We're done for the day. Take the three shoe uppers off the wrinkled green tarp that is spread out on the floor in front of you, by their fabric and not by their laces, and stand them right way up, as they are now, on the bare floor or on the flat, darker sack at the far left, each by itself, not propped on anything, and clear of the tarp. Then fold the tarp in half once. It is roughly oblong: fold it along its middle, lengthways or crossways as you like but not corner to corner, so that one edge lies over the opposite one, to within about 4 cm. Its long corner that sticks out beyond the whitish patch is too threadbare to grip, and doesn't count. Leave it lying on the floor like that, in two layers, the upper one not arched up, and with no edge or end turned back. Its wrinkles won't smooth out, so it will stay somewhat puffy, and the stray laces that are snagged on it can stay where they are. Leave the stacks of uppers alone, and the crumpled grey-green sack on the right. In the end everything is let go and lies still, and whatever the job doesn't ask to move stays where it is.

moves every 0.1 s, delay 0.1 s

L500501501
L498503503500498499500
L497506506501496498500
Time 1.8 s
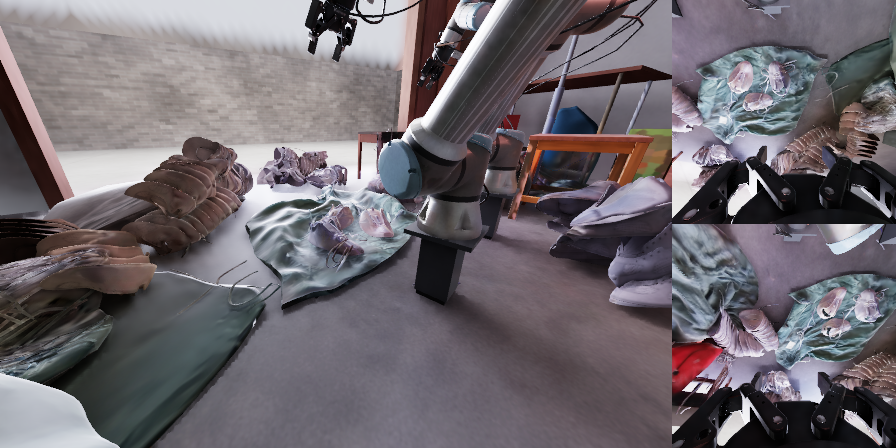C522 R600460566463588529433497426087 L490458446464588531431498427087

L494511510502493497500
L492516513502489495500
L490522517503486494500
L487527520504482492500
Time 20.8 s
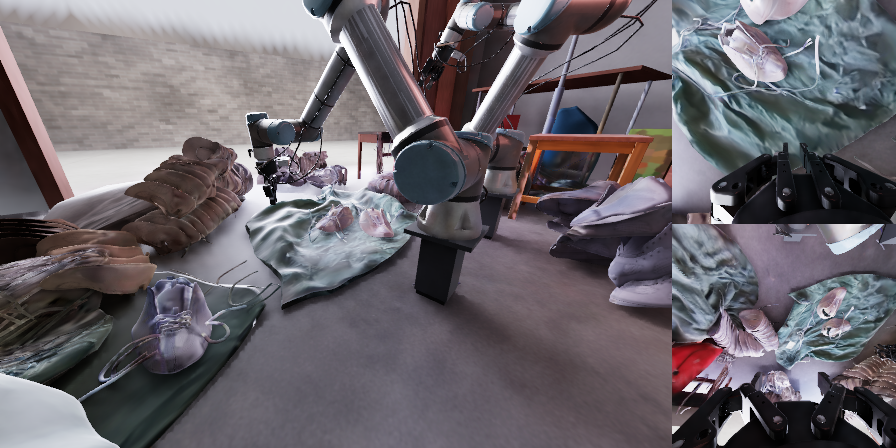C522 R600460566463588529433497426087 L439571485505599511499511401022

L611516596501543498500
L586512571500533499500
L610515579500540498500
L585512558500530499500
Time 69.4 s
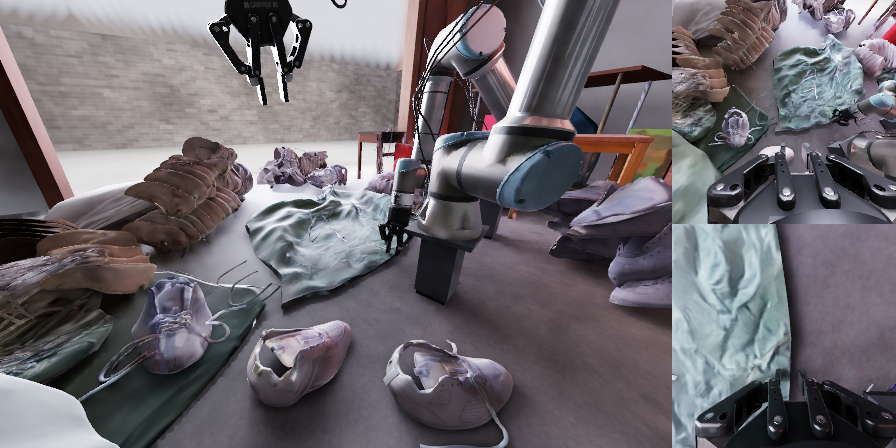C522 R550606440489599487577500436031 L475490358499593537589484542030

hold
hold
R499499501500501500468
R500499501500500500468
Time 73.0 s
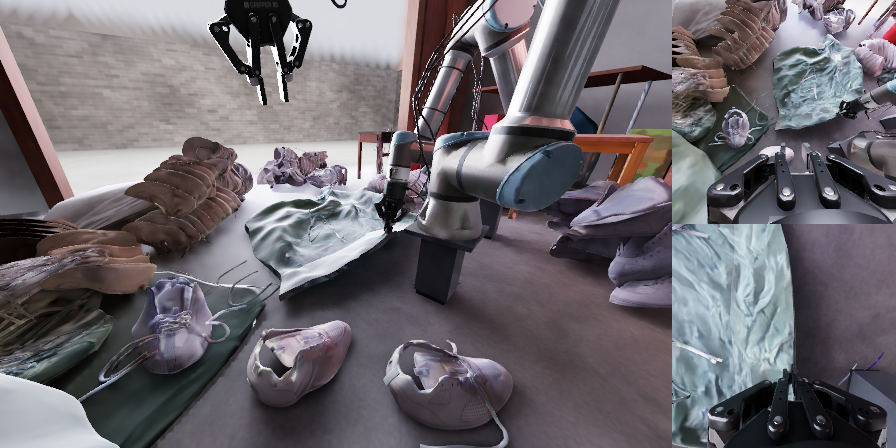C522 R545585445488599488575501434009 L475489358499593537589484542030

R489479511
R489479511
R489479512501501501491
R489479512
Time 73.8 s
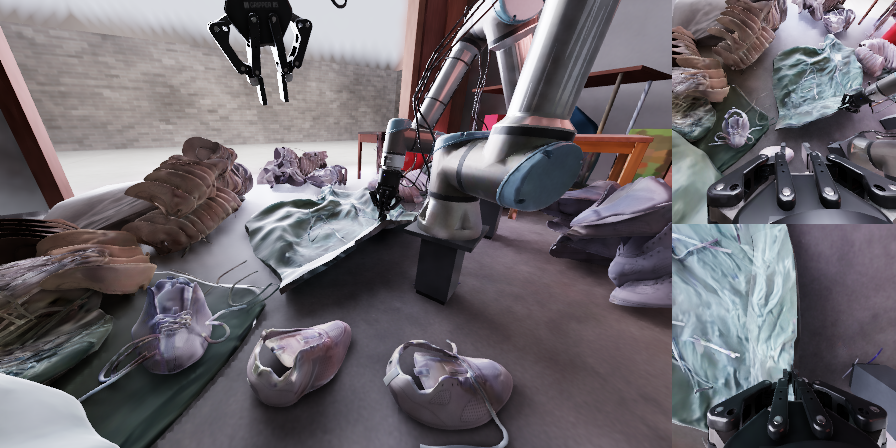C522 R540576450486598489574503433009 L475489358499593537589484542030

R488480512
R488480512
R488480512501501501491
R488479512
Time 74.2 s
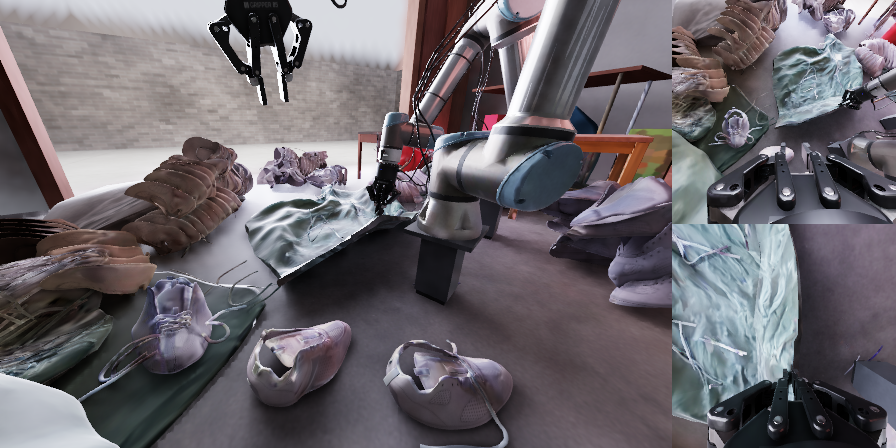C522 R537572452486598490574503433009 L475489358499593537589484542030

R489480512
R489480512
R488481512500501501491
R488480512
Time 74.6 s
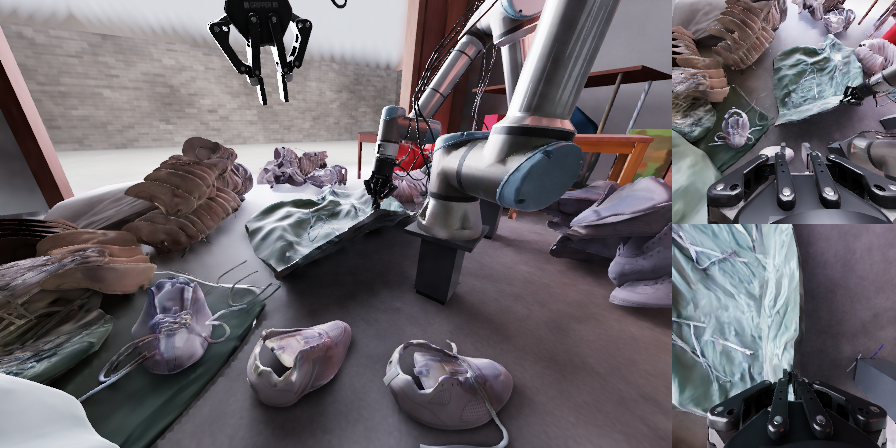C522 R534567455485598490573504432009 L475489358499593537589484542030

R488480512
R488480512500501501491
R488480512
R488480512501502501491
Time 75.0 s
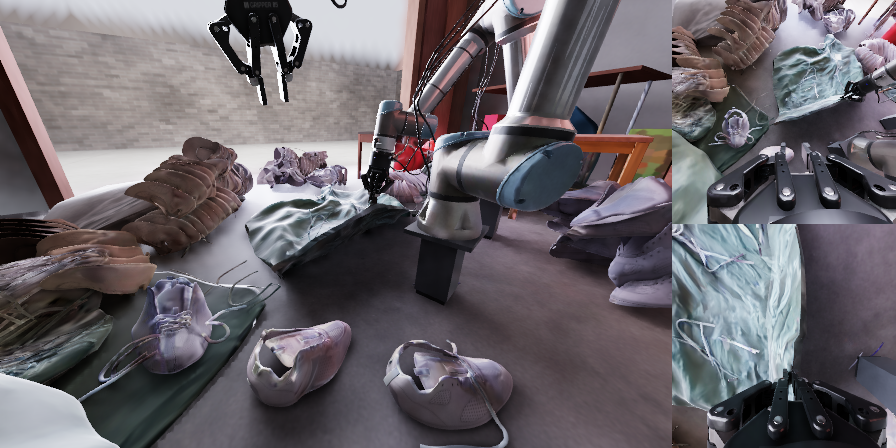C522 R532563458485598490573505432009 L475489358499593537589484542030

R488481511
R488481511
R488481512
R488480512
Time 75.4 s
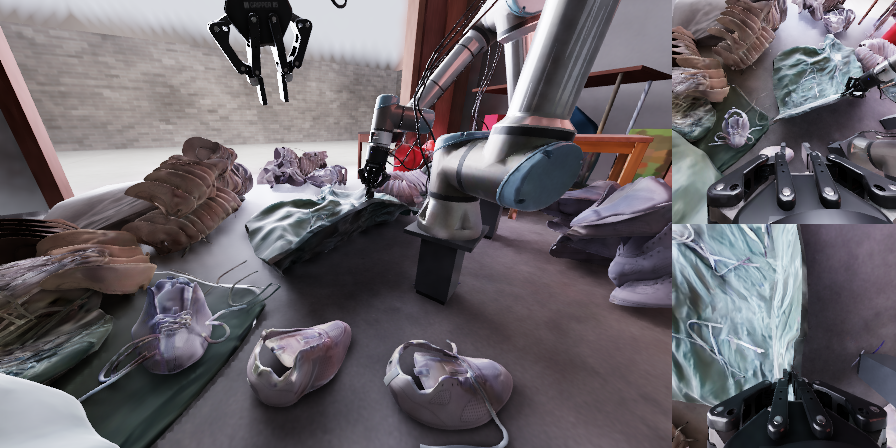C522 R529558461484598491572505431009 L475489358499593537589484542030

R488480512
R488480512
R488480512500501501491
R488480512
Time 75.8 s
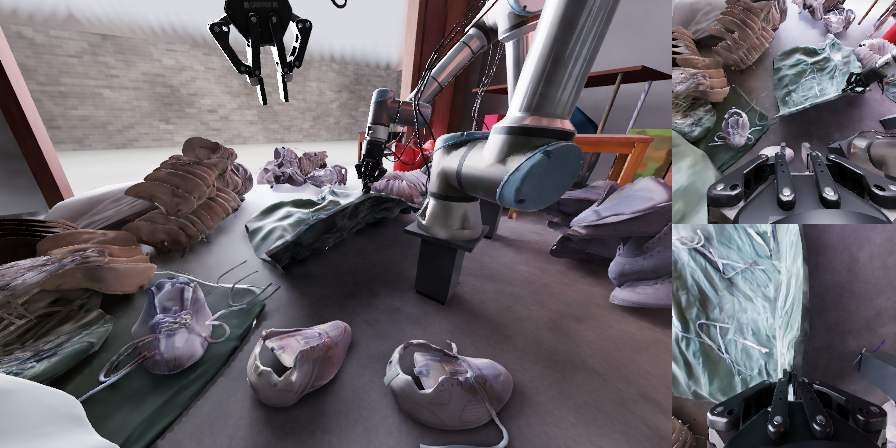C522 R527555463484598492572506430009 L475489358499593537589484542030

R488481512
R491485509
R494489506
R497493503
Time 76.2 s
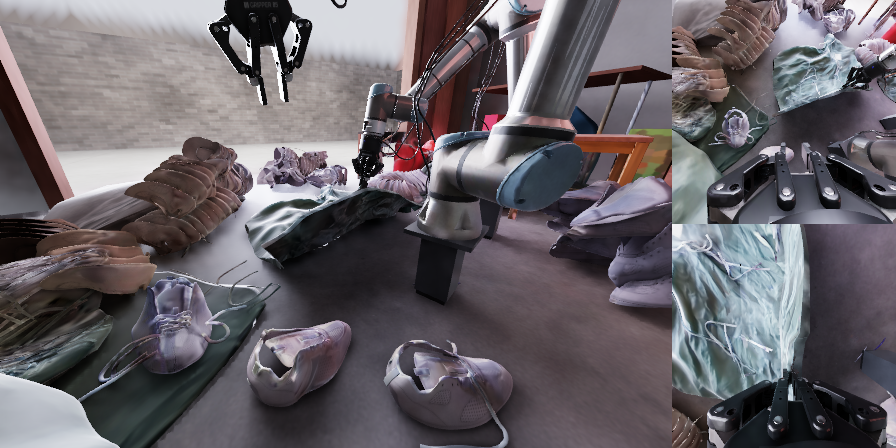C522 R524550466483598492571506430009 L475489358499593537589484542030

R498496502
R499497501
hold
hold
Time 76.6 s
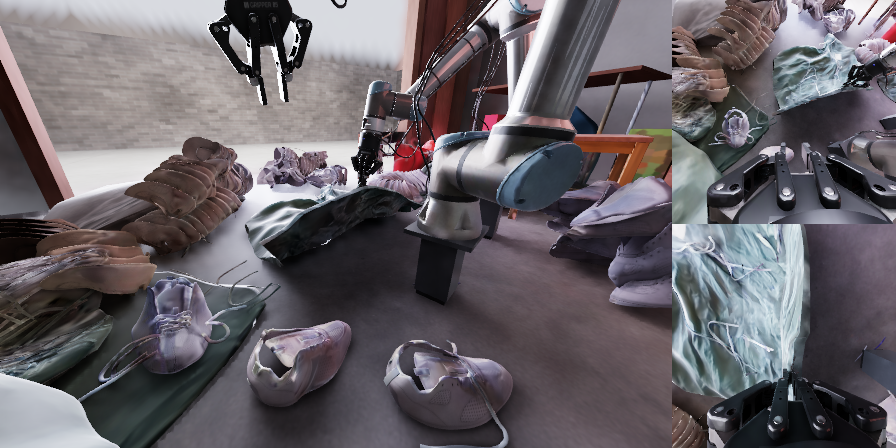C522 R523548467483598492571506430009 L475489358499593537589484542030

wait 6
R501502499
R495499503
R480493513500501498491
R459484528499501497491
R437473547497501495491
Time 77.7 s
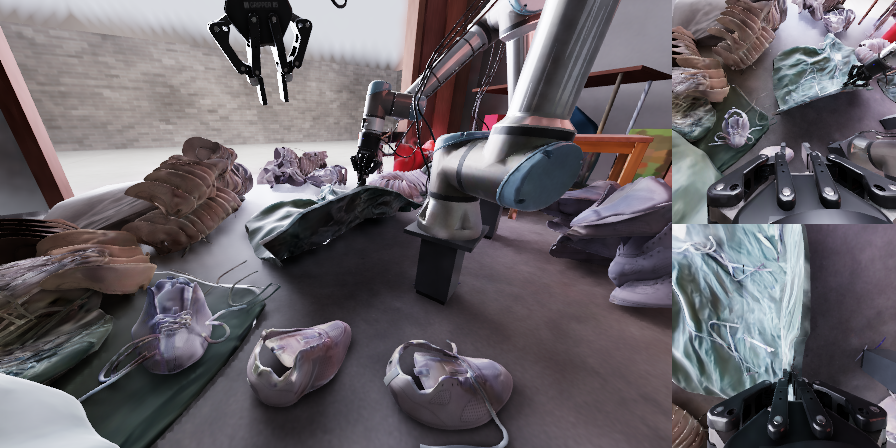C522 R521548468483598492571506430009 L475489358499593537589484542030

R421463564496500494491
R414456578495500494491
R433464565496500495491
R437461570495500496491
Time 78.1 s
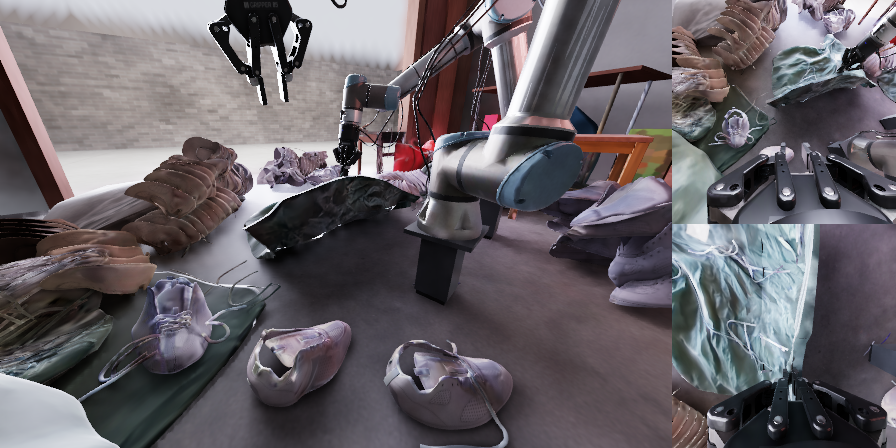C522 R504540481488599489571501429009 L475489358499593537589484542030

R444462570495501496491
R450463568495501496491
R461469557496501497491
R474478541497501498491
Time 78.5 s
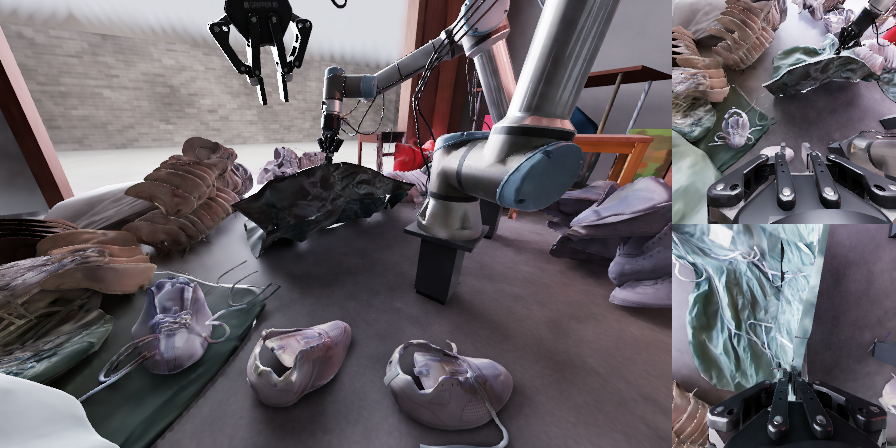C522 R490532497491598485570496429009 L475489358499593537589484542030

R485486525
R493492514
R497496507
R498498504
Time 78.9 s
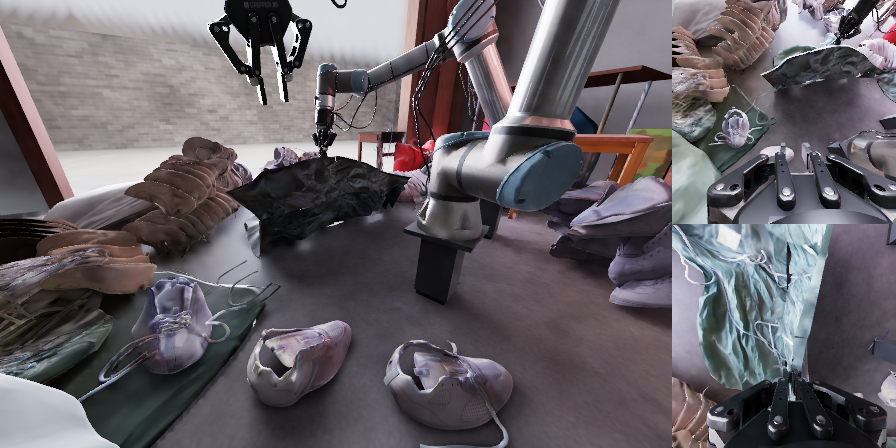C522 R485527505492598483570493429009 L475489358499593537589484542030

R499499502
hold
hold
hold
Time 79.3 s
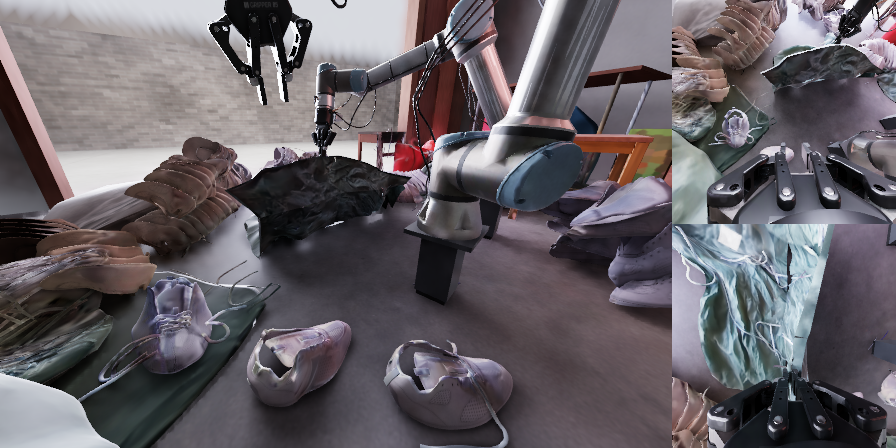C522 R485527505492598483570493429009 L475489358499593537589484542030

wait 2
R497501502
R485504510
R469509522
R451515537
R435524552
R425533563
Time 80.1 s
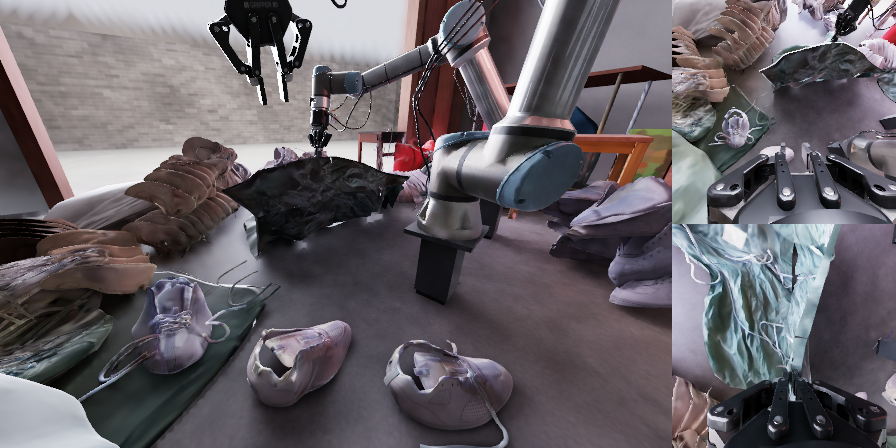C522 R479529510492598483570493429009 L475489358499593537589484542030

R421543572
R423552576
R430558576
R440560572
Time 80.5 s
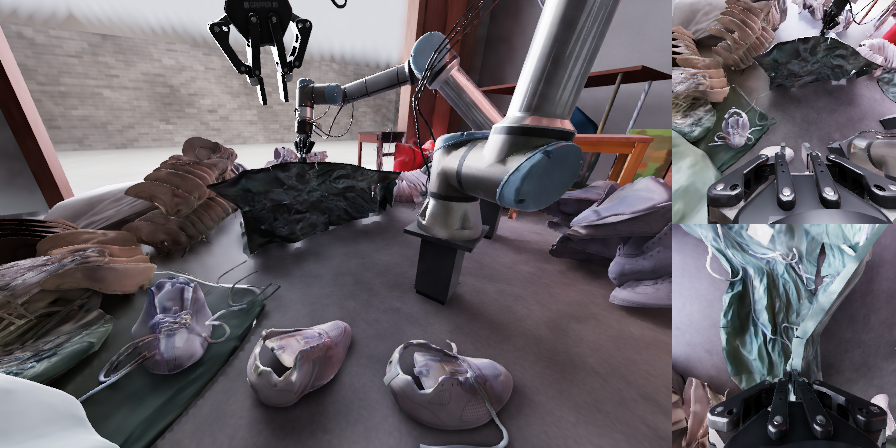C522 R460538526492598483570493429009 L475489358499593537589484542030

R452559565
R464552554
R476541540
R486528526
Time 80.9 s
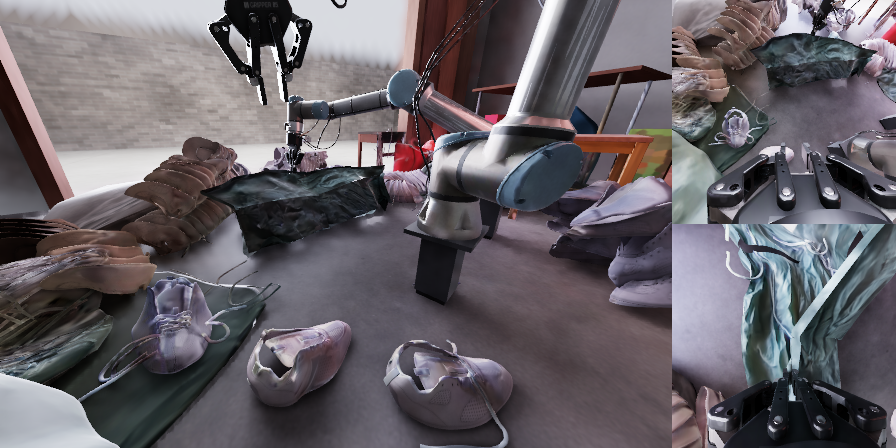C522 R447551542492598483570493429009 L475489358499593537589484542030

R493517515
R497509508
R499505504
R500503502
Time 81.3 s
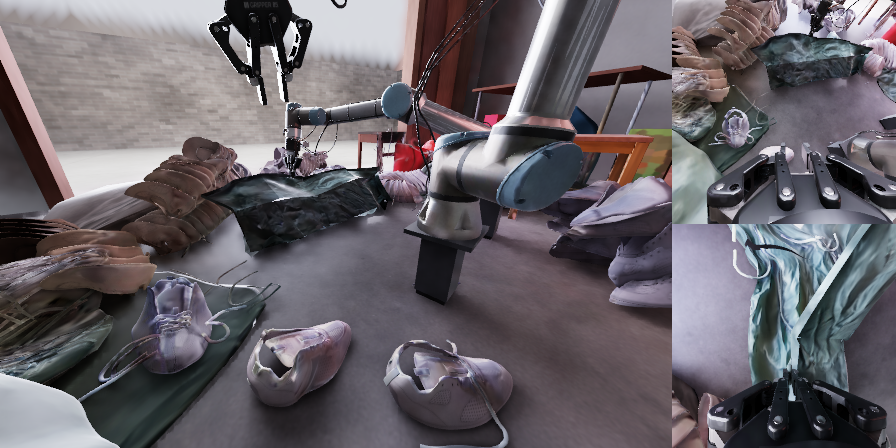C522 R444556546492598483570493429009 L475489358499593537589484542030

R500502501
hold
hold
hold
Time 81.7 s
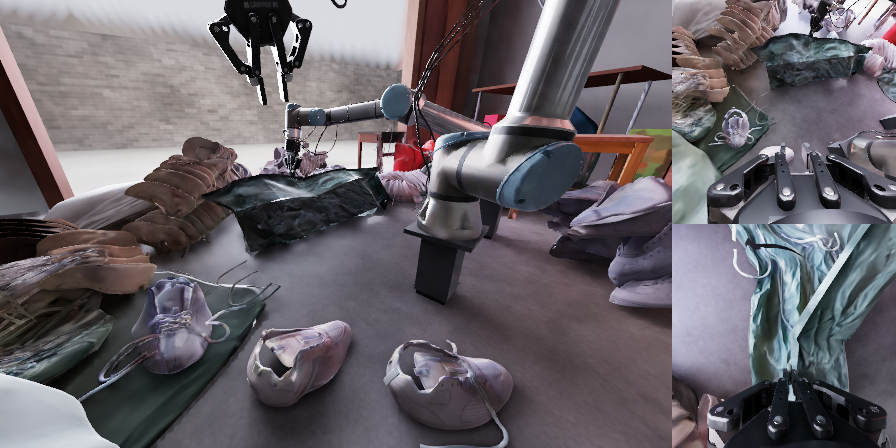C522 R444557547492598483570493429009 L475489358499593537589484542030

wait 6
R495509505501499501491
R482533518505499505491
R468563533510499510491
R458589546514500514491
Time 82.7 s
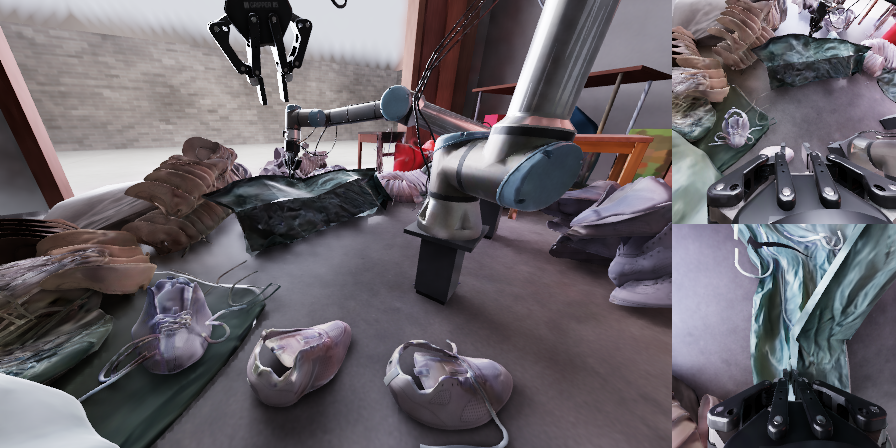C522 R443560548491598484570495429009 L475489358499593537589484542030

R456599549516500516491
R463586543514500514491
R475561531510500510491
R486538519506500506491
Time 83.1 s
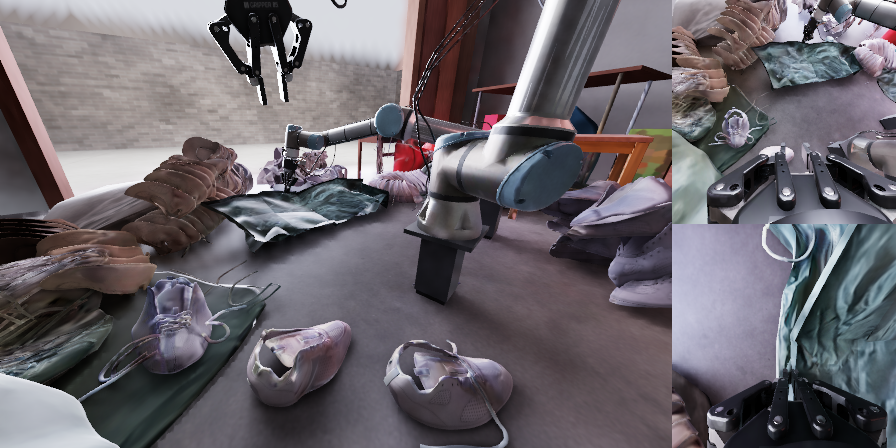C522 R434578558481598495570510429009 L475489358499593537589484542030

R493520510503500503493
R496510505
R498505503
R499502502
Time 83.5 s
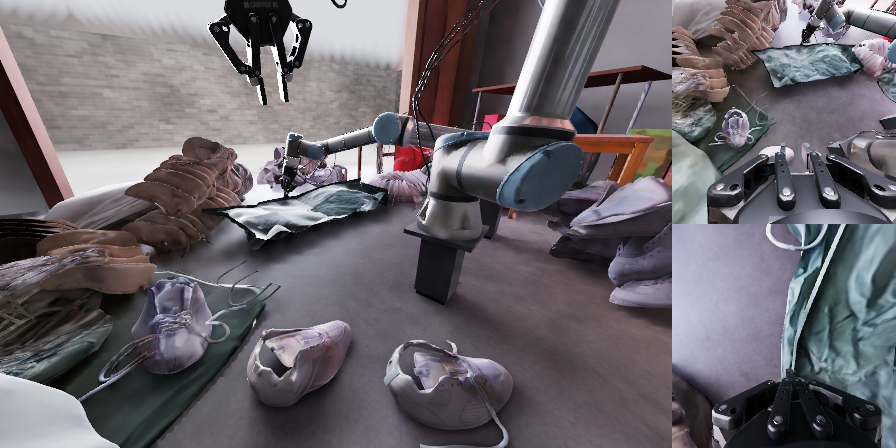C522 R430588562476597499570517430000 L475489358499593537589484542030

hold
hold
hold
hold
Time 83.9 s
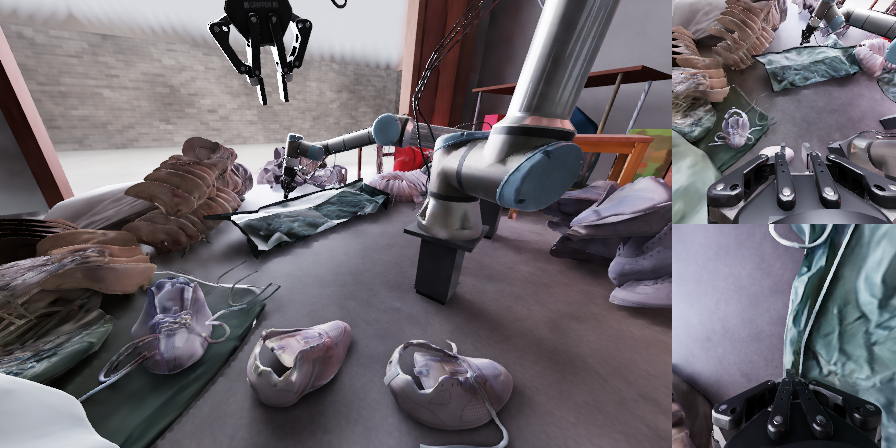C522 R430588563476597500569517430000 L475489358499593537589484542030

hold
hold
hold
hold
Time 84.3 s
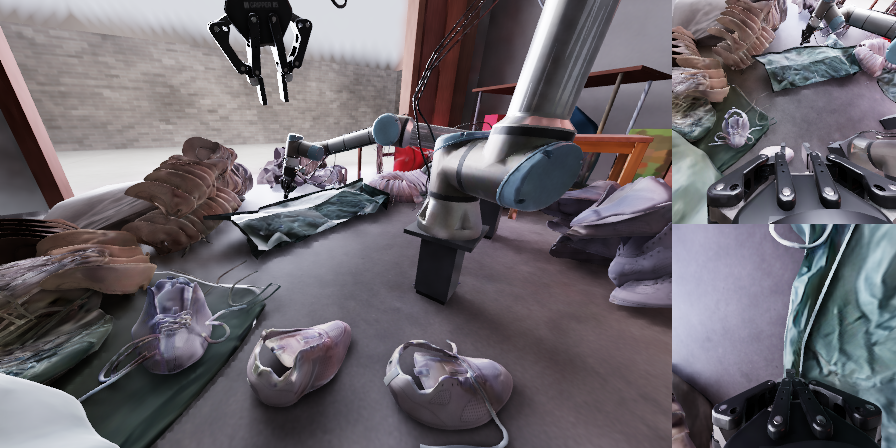C522 R430588563476597500569517430000 L475489358499593537589484542030

hold
hold
R500493499500500500514
R500487499
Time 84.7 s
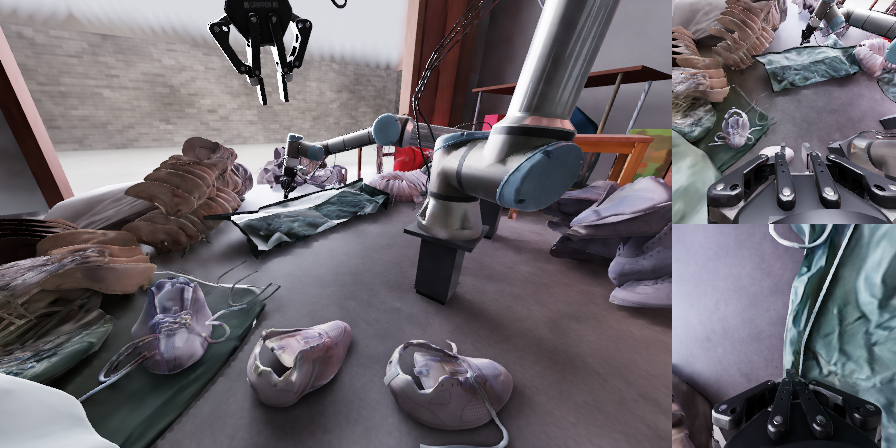C522 R430588563476597500569517430000 L475489358499593537589484542030

R500481499
R500478499
R500476499500500500495
R501476499500500500491
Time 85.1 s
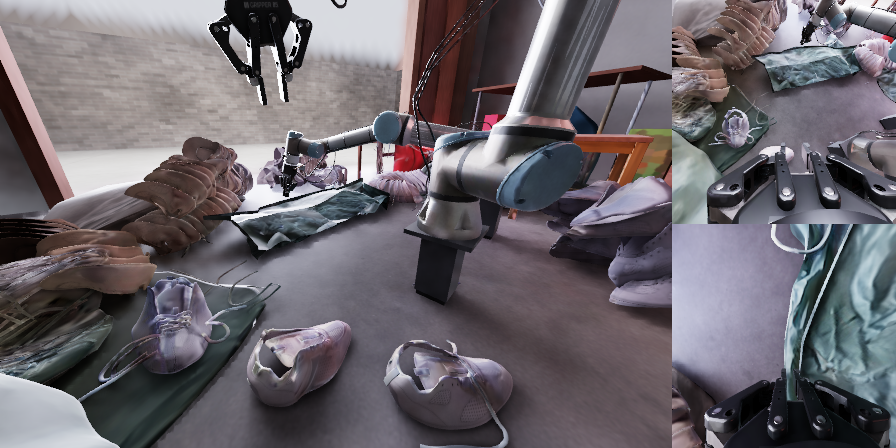C522 R430585563476597500569517430014 L475489358499593537589484542030

R501478499500500500491
R502478499500500500511
R503477499500500501518
R504477498500500501520
